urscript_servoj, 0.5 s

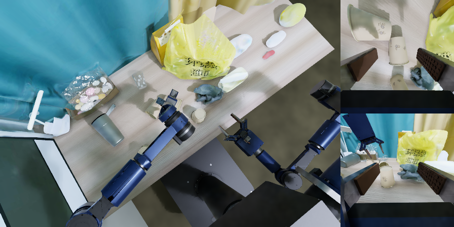R joints -89 70 -116 -86 96 101, 279 -212 132, 99 12 -10, 13 -99 0, 74. L joints -5 92 -61 -84 62 -109, 497 -52 105, 26 -19 -95, 43 -86 29, 74. Camera 324 61 976, 14 -10 -98, -58 -81 0
servoj([-1.5549, 1.2299, -2.0318, -1.5045, 1.6822, 1.7568]) # right
rq_move(6) # right
servoj([-0.0819, 1.5977, -1.0666, -1.4699, 1.0749, -1.9111]) # left
rq_move(5) # left

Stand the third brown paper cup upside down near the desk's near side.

rq_move(1) # right
servoj([-0.0718, 1.5367, -1.0531, -1.5986, 0.9914, -1.8214]) # left
rq_move(0) # left
